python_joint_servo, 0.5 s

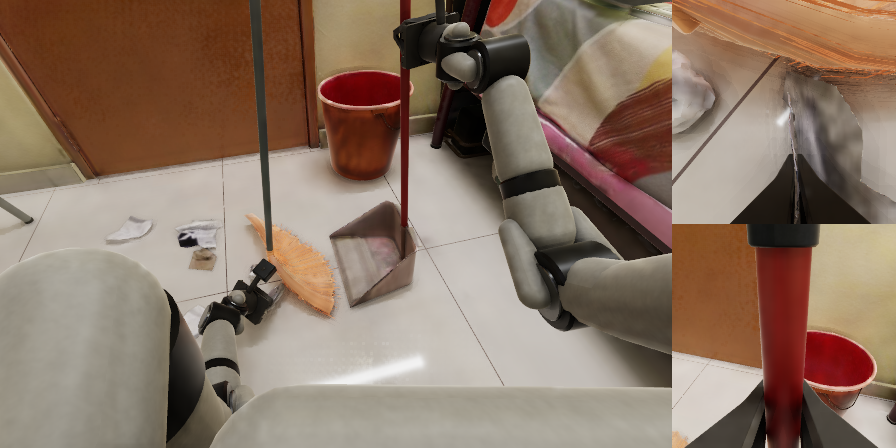R joints -27 1 -6 -103 7 43 -15, 737 -57 595, 90 42 -14, 43 -90 8, 18. L joints 5 2 19 -66 -40 3 -43, 521 249 23, 54 -31 -78, -57 -82 -8, 2. Torso joints 67. Base. Camera 64 56 798, 69 1 -73, 1 -100 0
right.servo_j([-0.476, 0.018, -0.099, -1.797, 0.120, 0.759, -0.258])
right.gripper.move(0.018)
left.servo_j([0.088, 0.033, 0.335, -1.150, -0.702, 0.053, -0.755])
left.gripper.move(0.002)
torso.move(0.067)
base.move(0.000, 0.000, 0.000)

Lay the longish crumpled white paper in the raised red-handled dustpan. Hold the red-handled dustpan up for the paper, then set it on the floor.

right.servo_j([-0.569, 0.014, -0.060, -1.799, 0.148, 0.850, -0.289])
right.gripper.move(0.000)
left.servo_j([0.376, 0.077, 0.327, -1.782, -0.694, 0.316, -0.987])
left.gripper.move(0.000)
